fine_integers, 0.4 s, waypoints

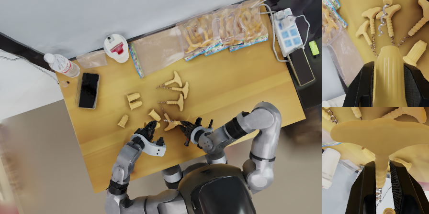R 216 10 129, 51 37 -78, -80 53 -27, 12. L 243 111 174, 34 -60 -73, -62 44 -65, 25. Camera 271 85 978, 4 -2 -100, -33 -94 1
21610,1025,12884,-12677,21189,768,1211,24335,11095,17392,-11674,26045,-11319,2475

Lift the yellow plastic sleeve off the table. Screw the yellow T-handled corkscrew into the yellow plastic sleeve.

21843,878,13439,-14113,19414,618,0,24370,10796,17951,-10884,26028,-11095,0
